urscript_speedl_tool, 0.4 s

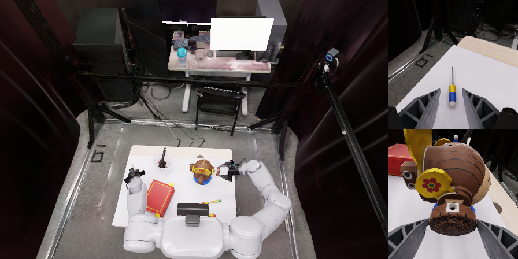R 155 1351 540, -82 55 17, 19 -1 98, 58. L -441 1449 581, -36 62 70, 89 0 45, 28. Camera 1518, -1 84 54, 100 1 0

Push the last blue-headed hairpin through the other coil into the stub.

speedl(in_tool([-0.003, 0.003, 0.016, -0.01, 0.00, 0.02]), a=5) # right
rq_move(202) # right
speedl(in_tool([0.000, 0.000, 0.000, 0.00, 0.00, 0.00]), a=5) # left
rq_move(165) # left
